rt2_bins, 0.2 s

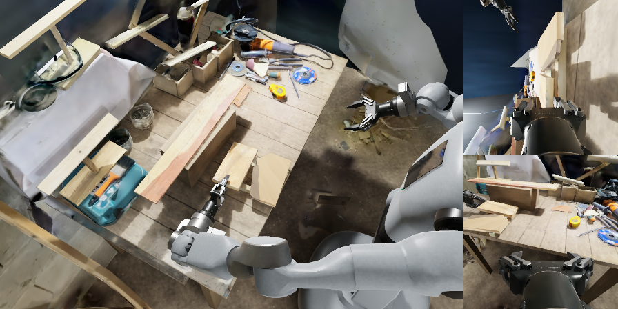R 303 -343 117, 79 20 -57, 25 -97 0, 102. L 584 73 60, 7 -97 -24, -2 24 -97, 38. Camera 290 566 1130, 26 -47 -84, -88 -47 -1

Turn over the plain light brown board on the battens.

0 128 128 128 128 128 128 0 128 127 132 127 127 128 173
